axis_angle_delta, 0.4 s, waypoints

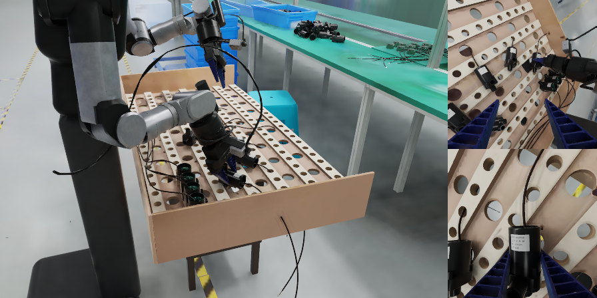R 341 -139 38, 43 -10 -90, -74 -61 -28, 43. L 392 135 259, 6 -69 -72, -52 -63 57, 71. Camera 22 -1040 666, 27 83 -48, 95 -31 0

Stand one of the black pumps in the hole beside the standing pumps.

right position: -0.2 0.0 1.7; rotation: -0.37 -0.51 0.78 1.7; gripper: 0.0
left position: -0.3 -0.5 -0.3; rotation: -0.52 0.38 -0.76 0.8; gripper: 7.0
